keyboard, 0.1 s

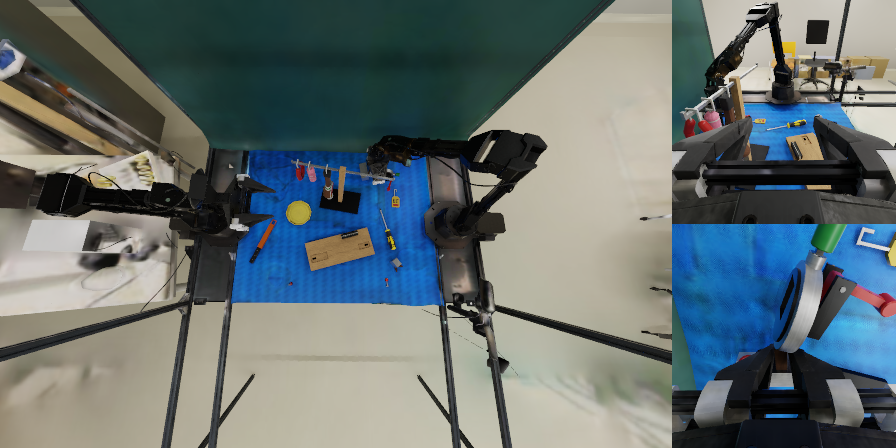R 159 759 378, 0 100 0, 14 0 -99, 12. L -180 497 159, 100 -1 -1, -1 -2 -100, 62. Camera 802, 0 98 20, 100 0 0

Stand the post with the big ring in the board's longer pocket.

R> a9 r23 i3 q4 j4 x12
